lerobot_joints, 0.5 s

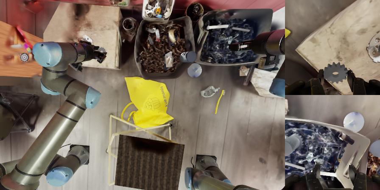R joints 84 -61 67 -110 -85 -20, 770 -393 278, 24 6 -97, -26 97 0, 58. L joints 66 -63 87 -135 -95 12, 721 270 193, 30 -21 -93, 59 81 0, 48. Camera 563 20 862, -10 1 -100, 7 -100 -2
{"right_j1.pos": 84.2, "right_j2.pos": -61.1, "right_j3.pos": 66.7, "right_j4.pos": -110.1, "right_j5.pos": -85.2, "right_j6.pos": -19.7, "right_grip.pos": 66, "left_j1.pos": 65.9, "left_j2.pos": -63.4, "left_j3.pos": 86.6, "left_j4.pos": -135.1, "left_j5.pos": -94.8, "left_j6.pos": 11.7, "left_grip.pos": 54}

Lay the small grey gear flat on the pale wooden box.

{"right_j1.pos": 84.2, "right_j2.pos": -61.1, "right_j3.pos": 66.7, "right_j4.pos": -110.1, "right_j5.pos": -85.2, "right_j6.pos": -19.7, "right_grip.pos": 67, "left_j1.pos": 66.7, "left_j2.pos": -63.7, "left_j3.pos": 87.9, "left_j4.pos": -136.2, "left_j5.pos": -95.2, "left_j6.pos": 11.6, "left_grip.pos": 8}
